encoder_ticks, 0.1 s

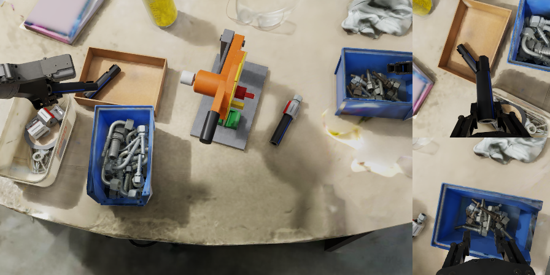R joints 64 49 -52 -55 52 65 25, 612 -407 178, 46 18 -87, 17 -98 -12, 36. L joints -75 58 78 -70 -19 18 -62, 562 328 172, 34 -33 -88, -93 -26 -26, 25. Camera 118 9 1100, 34 0 -94, 0 -100 0
2773,2607,1453,1420,2637,2787,2328,36,1191,2711,2938,1247,1834,2258,1340,25

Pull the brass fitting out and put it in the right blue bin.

2776,2609,1448,1419,2640,2784,2326,36,1204,2649,2939,1304,1706,2380,1399,0
